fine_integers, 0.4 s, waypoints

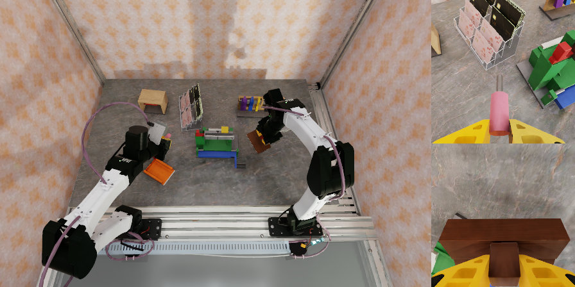R 330 -197 132, 15 15 -98, -86 -46 -20, 20. L 295 191 174, 73 -36 -58, -44 -90 1, 14. Camera -164 10 953, 49 -1 -87, -1 -100 1
32961,-19713,13203,-25189,14977,-706,1992,29474,19112,17397,25544,-5850,13067,1374

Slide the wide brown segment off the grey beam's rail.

32524,-19970,7931,-22392,18528,4027,761,29471,19107,17379,25553,-5855,13046,1046
